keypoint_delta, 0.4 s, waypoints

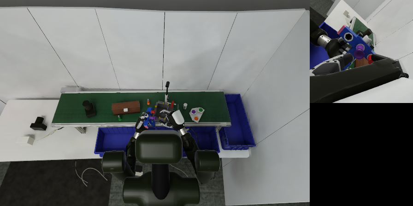R 11 978 464, -92 33 21, -7 -67 74, 35, tips -6 120 172, -8 174 178, -15 118 112, -34 121 109, -54 124 107. L -99 1023 490, 25 -97 -4, 23 2 97, 22, tips 5 130 166, 8 173 170, 20 125 109, 38 127 108, 58 129 106. Camera 1270, -2 86 51, 100 2 0

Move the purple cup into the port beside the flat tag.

R471510510501506492498496502t500500500i500500500l500500500 L500500500495500479505501522t500499500i500499500
